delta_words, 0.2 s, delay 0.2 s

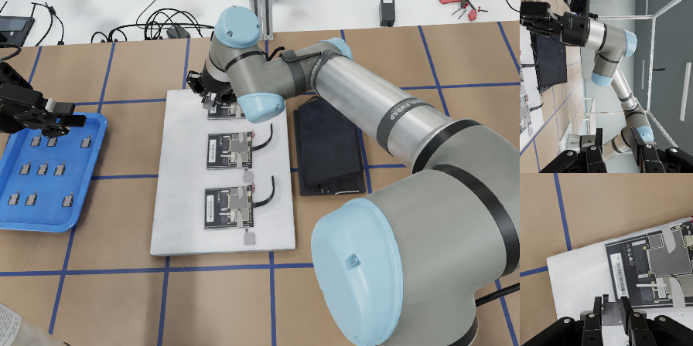R -164 698 529, -35 92 20, 91 38 -17, 24. L -354 479 339, 100 0 -8, 0 -100 0, 34. Camera 778, -4 91 42, 100 5 0

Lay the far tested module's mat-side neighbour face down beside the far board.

R right 78 down 24 near 31 tipnear 8 ccw 10 tipright 19 close 24 L open 1
